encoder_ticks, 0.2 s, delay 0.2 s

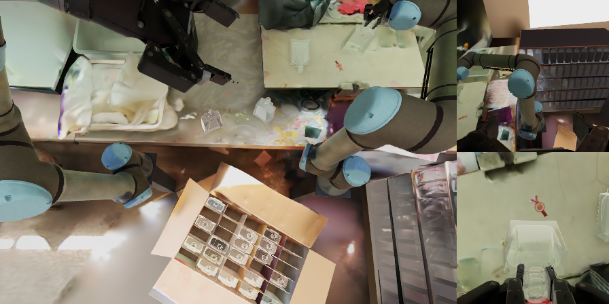R joints 71 -91 93 -112 -88 -6, 583 -517 361, 32 -6 -94, 19 98 0, 28. L joints 212 -75 -52 -91 66 -157, -2 23 824, 3 -82 -56, -100 1 -7, 88. Camera -218 11 1063, 30 2 -96, 6 -100 0
2861,1012,3107,779,1049,1976,28,4462,1191,1459,1009,2799,267,88

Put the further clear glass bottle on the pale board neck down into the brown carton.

2861,1012,3107,779,1049,1976,0,4473,1217,1279,965,2950,244,88
